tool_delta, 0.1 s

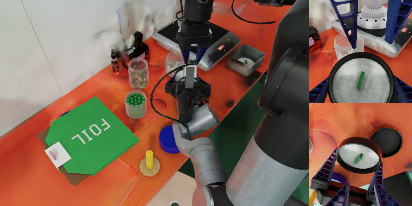R 130 599 681, -6 98 -19, 96 12 27, 38. L 119 668 675, 3 26 97, 100 0 -3, 92. Camera 772, 0 77 64, 100 0 0

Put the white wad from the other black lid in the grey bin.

R484482508494488534499 L501500500500500500482
